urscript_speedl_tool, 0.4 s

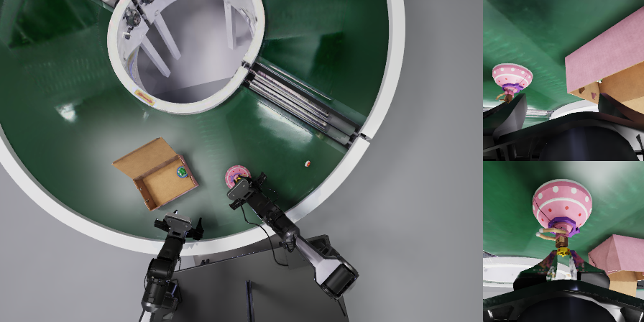R -4 1088 -26, -44 78 44, -70 0 -71, 17. L -180 1033 -152, 14 76 63, -97 -4 26, 80. Camera 1189, 1 100 4, 100 -1 0

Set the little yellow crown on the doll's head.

speedl(in_tool([0.011, 0.000, 0.017, 0.00, -0.01, 0.00]), a=5) # right
rq_move(214) # right
speedl(in_tool([0.000, 0.000, 0.000, 0.00, 0.00, 0.00]), a=5) # left
rq_move(15) # left
